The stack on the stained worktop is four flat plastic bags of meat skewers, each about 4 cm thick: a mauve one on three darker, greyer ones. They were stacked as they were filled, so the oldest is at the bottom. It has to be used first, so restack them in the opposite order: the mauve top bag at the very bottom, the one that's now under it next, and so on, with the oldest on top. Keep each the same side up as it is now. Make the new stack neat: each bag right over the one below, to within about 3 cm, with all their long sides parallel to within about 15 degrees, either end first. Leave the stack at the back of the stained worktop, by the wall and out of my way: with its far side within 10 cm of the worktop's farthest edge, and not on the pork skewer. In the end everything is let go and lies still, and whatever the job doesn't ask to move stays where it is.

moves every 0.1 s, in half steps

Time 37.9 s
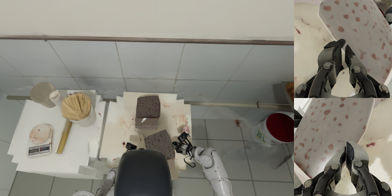C562 R543796323422549539561543567000e611762222 L501797312562543566578452459000e435768197

R447424587507502509500 L497416612507510495500
R440454599503504508500 L492446628506512497500
R436472604503504508500 L491464634506512497500
R434480604503504508500 L491474632504510498500
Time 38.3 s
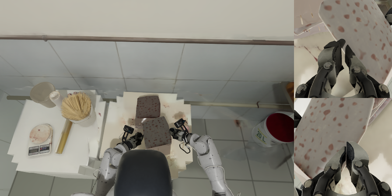C562 R539791343425549545565542563000e606766238 L496792334564543563576453455000e436777219

R432480604503504508500 L493474632504510498500
R430480606503504508500 L496474630506512499500
R428480606503502510500 L494474630504512498500
R426480605503502508500 L496474628504512498500
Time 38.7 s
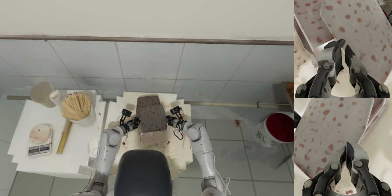C562 R533791366429548551570542557000e595768256 L490792361566545560575455452000e435776247

R424478605503502508500 L496474628504512498500
R424476599503502508500 L498474622504510498500
R423476595503502508500 L501474615504510498500
R431482566505498507500 L510482581504510496500
